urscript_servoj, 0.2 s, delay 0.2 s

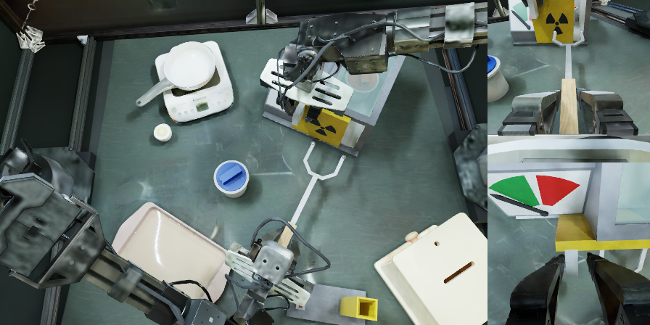R joints -15 14 5 -4 70 107, 110 -67 116, 7 -4 -100, -49 -87 0, 22. L joints -34 44 -7 66 78 -126, -106 -30 55, 79 -45 -43, -50 -87 0, 18. Camera -222 9 732, 36 5 -93, -3 -100 -7
servoj([-0.2618, 0.2498, 0.0934, -0.0632, 1.2189, 1.8655]) # right
rq_move(163) # right
servoj([-0.5946, 0.7689, -0.1173, 1.1579, 1.3668, -2.1964]) # left
rq_move(181) # left

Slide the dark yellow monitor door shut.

servoj([-0.2274, 0.1252, 0.2759, -0.0651, 1.1724, 1.9001]) # right
rq_move(165) # right
rq_move(239) # left
